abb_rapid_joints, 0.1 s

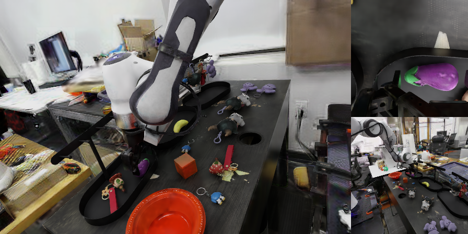R joints 11 48 5 -96 -16 152 17, 676 198 34, 15 -1 -99, -17 98 -3, 88. Camera 243 539 449, 54 -70 -46, -84 -50 -22
MoveAbsJ [11.3,47.7,5.5,-96.5,-15.7,152.3,16.7], vmax, fine, tool0;
g_MoveTo 88.2;

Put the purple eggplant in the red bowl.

MoveAbsJ [10.6,49.6,5.8,-95.4,-15.5,155.0,16.3], vmax, fine, tool0;
